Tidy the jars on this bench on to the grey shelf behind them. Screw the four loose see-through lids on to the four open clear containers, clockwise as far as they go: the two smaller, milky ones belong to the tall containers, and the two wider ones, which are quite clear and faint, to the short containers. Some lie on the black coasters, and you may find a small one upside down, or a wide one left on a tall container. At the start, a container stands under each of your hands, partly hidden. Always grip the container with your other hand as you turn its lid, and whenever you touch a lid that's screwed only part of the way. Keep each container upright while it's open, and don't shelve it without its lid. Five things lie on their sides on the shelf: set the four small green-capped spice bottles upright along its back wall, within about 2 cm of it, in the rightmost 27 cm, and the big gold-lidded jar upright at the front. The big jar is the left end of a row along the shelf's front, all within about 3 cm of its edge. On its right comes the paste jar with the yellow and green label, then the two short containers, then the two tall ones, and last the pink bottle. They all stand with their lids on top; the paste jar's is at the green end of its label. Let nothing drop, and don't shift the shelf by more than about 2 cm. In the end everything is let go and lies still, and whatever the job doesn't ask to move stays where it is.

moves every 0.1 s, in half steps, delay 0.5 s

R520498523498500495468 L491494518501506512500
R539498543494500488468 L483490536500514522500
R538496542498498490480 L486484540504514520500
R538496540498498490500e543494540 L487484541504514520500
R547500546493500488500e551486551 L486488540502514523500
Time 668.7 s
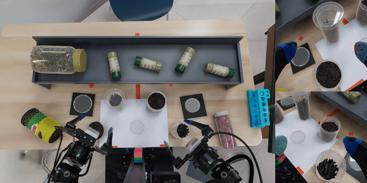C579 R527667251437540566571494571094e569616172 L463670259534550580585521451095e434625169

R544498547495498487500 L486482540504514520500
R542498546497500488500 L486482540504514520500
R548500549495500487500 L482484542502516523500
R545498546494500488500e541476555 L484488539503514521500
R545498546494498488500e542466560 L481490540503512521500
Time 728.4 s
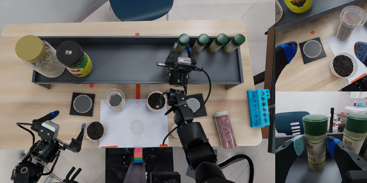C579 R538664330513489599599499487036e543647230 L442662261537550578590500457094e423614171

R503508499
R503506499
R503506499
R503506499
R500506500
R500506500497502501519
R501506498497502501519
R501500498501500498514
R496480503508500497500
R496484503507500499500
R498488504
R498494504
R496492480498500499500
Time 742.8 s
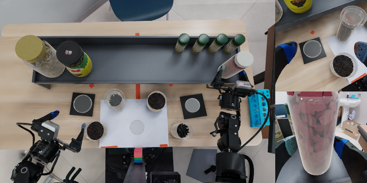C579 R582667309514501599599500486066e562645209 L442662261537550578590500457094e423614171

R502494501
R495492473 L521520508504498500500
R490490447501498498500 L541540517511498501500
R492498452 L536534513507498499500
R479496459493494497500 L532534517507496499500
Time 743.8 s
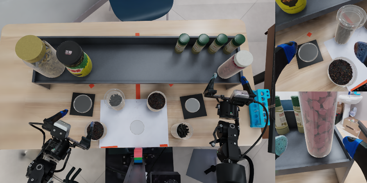C579 R579666300512501599599499488093e563643199 L448668264534546582591505459094e426622173

R443500480484482492500 L540518495505496498500
R432502479480478491500 L545512490506494501500
R440502483484482492500 L542512487
R441500485484482492500 L544508481504496497500
R433502484480480491500 L552506474507496499500
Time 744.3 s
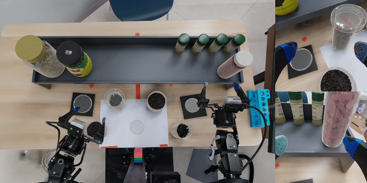C579 R569665293503512599600493498093e564639191 L456676267533540585592506461094e431630175

R438500486484480492500 L553508472504498495500
R437500488486480493500 L550508473502500496500
R431502487482480491500 L551508476504500497500
R433498488486482493500 L551508476
R434494491486480493500 L545514479501502498500
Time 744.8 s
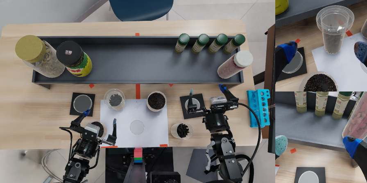C579 R553666289487529595598486517093e568635189 L468678264529534589594509466094e439633173

R429500491482478491500 L547514485504504497500
R433496493486480491500 L544516487502506496500
R429496491486480493500 L541514497502506496500
R426498489484478492500 L542518500502508496500
R431494492487480494500 L539518501502510496500
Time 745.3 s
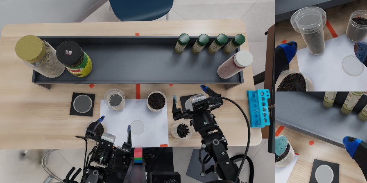C579 R538668286476545586593484534093e570635191 L479679259530531590594508466094e446634171

R432496490486480493500 L541524506502512496500
R428498488482478491500 L548530511502516496500
R434496491486480496500 L543528512502514496500e497528539
R434496491486482496500e460528543 L539530516502516496500e494530546
R428500488482480491500e449528551 L543534521502520496500
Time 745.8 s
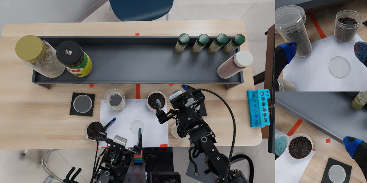C579 R522668284466558574584484552093e568639200 L489683258536528589592506461094e449637174

R434498491486480493500 L534534521502516496500
R437498492486480493500 L531530523502516496500
R433504488480480491500 L532530526500516496500
R434500489486480493500 L525526527499514497500
R444500491487482494500 L518520522501510498500e496516547
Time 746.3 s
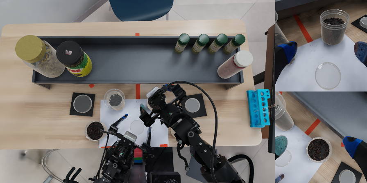C579 R507668281460570559575488565093e562645209 L499689261547525584587503450094e451643181

R453504491487486494500 L513516519501508498500e494512541
R457500493489488495500 L512514517501510498500
R466502493491490496500e489490541 L504514515500508500500
R478502496493492497500e504486537 L503508508
R486504498496494494500 L504506506
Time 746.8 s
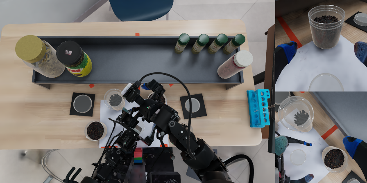C579 R491668279456579542562493578093e550648222 L506695267558523578580501440094e452649192

R487504498495496496500 L505506504501504498500
R485502495495496497500 L504506506
R484500497496496498500e507484532 L503504508
R483502494495494497500e512480536 L505504509500504500500e492502521
R489504499498494495500 L505504509e492502523
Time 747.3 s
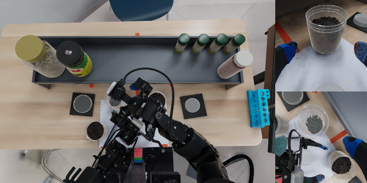C579 R482668277456584532555497584093e545647232 L508698270563522575577501436094e452651199

R494504499 L503502504
R496502498 L496506500
Re507492512 L496504498
Re509492513 L498504499
hold
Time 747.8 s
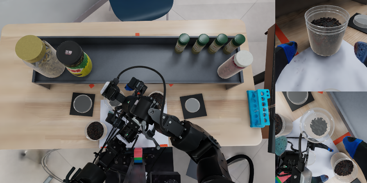C579 R479668277456586527551499586093e545644237 L510698273565520573575500433094e452651202

hold
hold
hold
R493520506 L510506511
R489536510 L520510523
